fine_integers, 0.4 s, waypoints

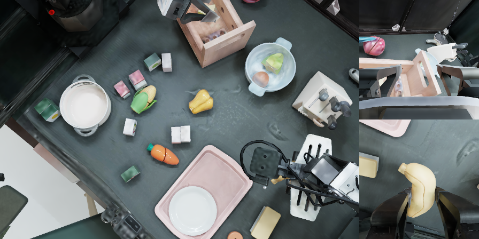R 19 -186 99, 1 -1 -100, 91 42 0, 30. L 162 177 162, 50 -76 -41, -57 -65 51, 63. Camera -107 17 731, 9 9 -99, 66 -75 -1
1911,-18604,9878,16793,26393,-139,2995,16222,17741,16169,20972,-4186,9717,6280

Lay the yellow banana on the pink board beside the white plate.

-6018,-9928,9101,20385,23781,-55,0,16226,17733,16181,20972,-4193,9720,6280
